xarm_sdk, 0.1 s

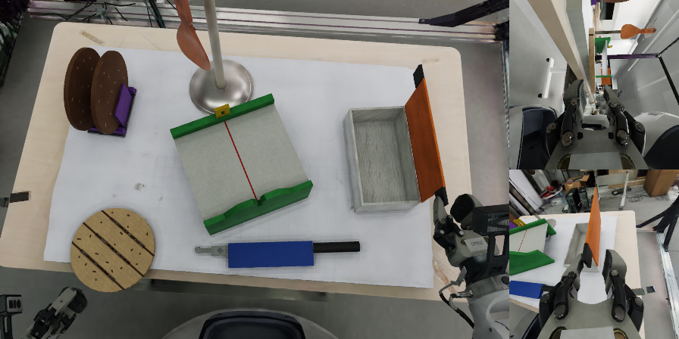R 400 -283 164, 93 23 -29, 19 -97 -16, 35. L 199 394 9, 88 -47 0, 0 -1 100, 31. Camera 192 37 906, 31 2 -95, 8 -100 0
right.set_servo_cartesian([400.1, -282.7, 163.7, -150.9, -70.4, -16.6])
right.set_gripper_position(234)
left.set_servo_cartesian([198.9, 393.8, 9.0, 90.1, -0.3, 62.1])
left.set_gripper_position(211)

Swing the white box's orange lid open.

right.set_servo_cartesian([403.4, -298.4, 163.8, -141.0, -66.9, -29.0])
right.set_gripper_position(0)
left.set_servo_cartesian([198.5, 392.6, 8.1, 90.3, -0.3, 61.7])
left.set_gripper_position(204)
